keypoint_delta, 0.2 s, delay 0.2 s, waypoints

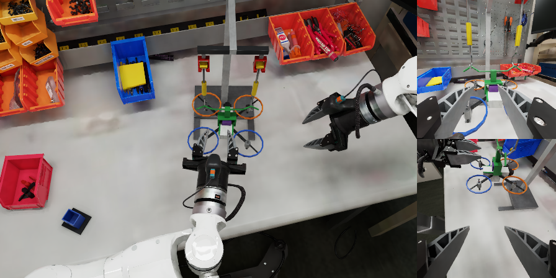R 254 747 416, -61 79 6, 8 -1 100, 64. L 23 731 405, 12 5 99, 99 0 -12, 44. Camera 916, 0 88 47, 100 0 0

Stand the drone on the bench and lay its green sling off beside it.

R500500499499500497500500506 L535494536485504507475504496
